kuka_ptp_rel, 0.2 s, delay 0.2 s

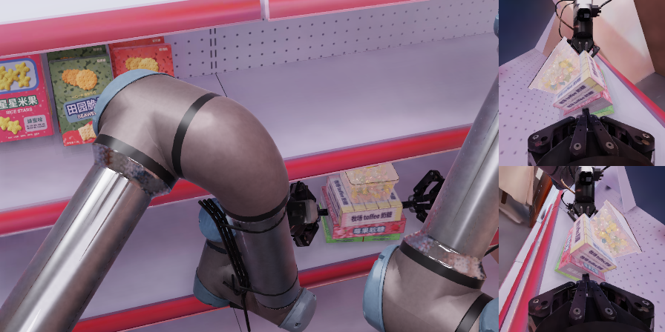R joints 33 -53 129 -145 -32 10, 510 -417 -251, 61 61 -50, 70 -11 71, 0. L joints 40 -30 105 -224 -103 -118, 536 -243 -253, 38 -78 -50, -70 11 -71, 0. Camera -358 173 661, 75 -22 -63, -28 -96 0

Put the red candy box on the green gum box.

R: PTP_REL {A1 -2.23, A2 -1.44, A3 -0.52, A4 6.55, A5 -1.29, A6 -4.95}
R: GRIP(0.0)
L: PTP_REL {A1 0.23, A2 -0.54, A3 2.27, A4 -1.69, A5 -0.40, A6 0.88}
L: GRIP(0.5)
